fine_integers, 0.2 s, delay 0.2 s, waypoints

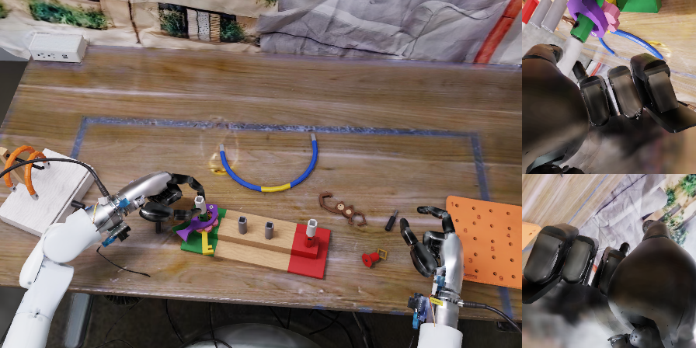R 475 -304 167, 80 60 -8, -60 80 -2, 32, tips -2 -140 244, -1 -183 244, 9 -146 145, 33 -145 138, 48 -147 128. L 487 136 134, -10 -87 -48, 99 -13 3, 17, tips -34 155 229, -34 181 229, -13 155 133, 7 158 128, 24 168 121. Camera -8 -32 1105, 51 4 -86, 8 -100 0
47484,-30375,16703,-5450,15760,4692,3175,-169,-14049,24391,-148,-18299,24436,903,-14566,14456,3286,-14544,13769,4821,-14732,12819,48737,13564,13368,16959,14561,-9669,1688,-3431,15536,22940,-3436,18125,22922,-1296,15524,13319,718,15839,12815,2373,16831,12079

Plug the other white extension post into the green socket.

47459,-30330,16642,-5453,15815,4739,3508,-134,-14137,24366,-120,-18179,24403,902,-14566,14456,3286,-14544,13769,4821,-14733,12819,48559,13555,12062,16972,14798,-9814,0,-3430,15533,22942,-3432,18112,22918,-1293,15518,13326,717,15840,12814,2370,16836,12076
